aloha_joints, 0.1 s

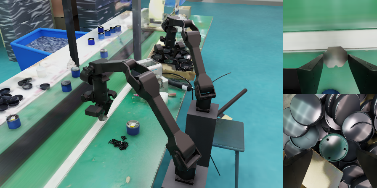R joints -54 132 122 -70 0 0, 283 -626 86, 9 -14 -99, -82 -58 0, 73. L joints -24 132 114 -71 0 -23, 410 48 44, 0 0 -100, -2 -100 0, 39. Camera -70 880 705, 29 -81 -50, -94 -33 -1
[-0.418, 2.309, 1.986, -1.247, -0.002, -0.399, 0.45, -0.950, 2.305, 2.129, -1.228, 0.005, 0.004, 0.84]

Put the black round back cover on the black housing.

[-0.457, 2.091, 1.751, -1.225, -0.002, -0.442, 0.40, -0.948, 2.296, 2.051, -1.154, 0.009, 0.013, 0.85]
